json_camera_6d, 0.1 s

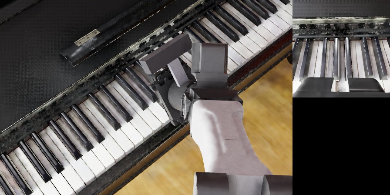R 46 18 829, -42 -14 90, 79 -54 29, 0. Camera 751, 0 -47 -89
{"arm": {"position": [0.046, 0.018, 0.829], "rotation": [-0.443, -0.830, -0.340, 0.791, -0.540, 0.288], "gripper": 0.000}}

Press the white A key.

{"arm": {"position": [0.050, -0.005, 0.792], "rotation": [-0.447, -0.827, -0.341, 0.783, -0.547, 0.297], "gripper": 0.000}}
